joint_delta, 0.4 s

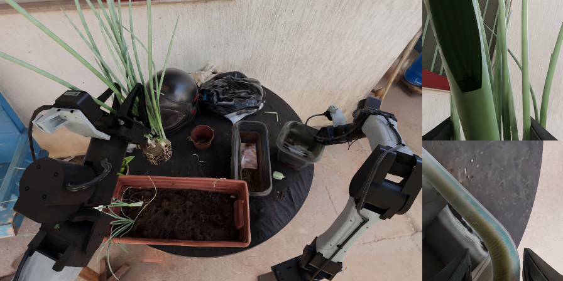R joints -43 115 95 -53 -26 -33, 375 -563 121, 49 13 -86, -6 -98 -18, 41. L joints -39 80 83 19 -9 -11, 360 53 541, 81 -46 36, -55 -80 24, 51. Camera 37 -3 800, 55 -17 -82, -30 -95 0

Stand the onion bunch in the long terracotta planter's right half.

R488450462532492489501 L500500500500500500496
